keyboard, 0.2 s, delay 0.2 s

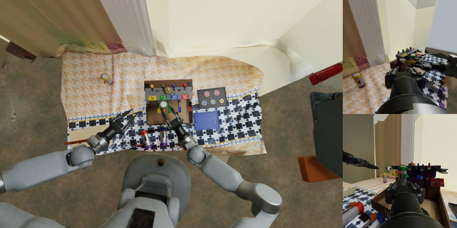R -35 973 139, -54 -2 84, 84 -1 54, 38. L -182 912 105, 65 34 68, 72 0 -70, 31. Camera 1082, 0 99 11, 100 0 0

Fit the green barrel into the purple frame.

R> w4 x38 L> x1
